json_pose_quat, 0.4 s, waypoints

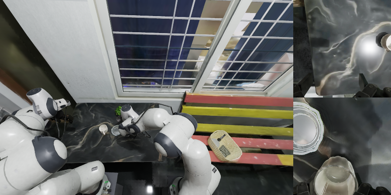R 411 129 42, 0 1 -100, 74 -67 -1, 71. L 357 588 246, 0 -1 -100, 1 -100 1, 87. Camera -47 -20 1081, 64 0 -77, 4 -100 3
{"right": {"position": [0.411, 0.129, 0.042], "rotation": [0.003, -0.914, -0.406, 0.001], "gripper": 0.071}, "left": {"position": [0.357, 0.588, 0.246], "rotation": [0.004, 1.000, 0.005, 0.000], "gripper": 0.087}}

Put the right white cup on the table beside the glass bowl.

{"right": {"position": [0.412, 0.128, 0.042], "rotation": [0.004, -0.914, -0.405, 0.001], "gripper": 0.036}, "left": {"rotation": [0.003, 1.000, 0.005, 0.000], "gripper": 0.088}}
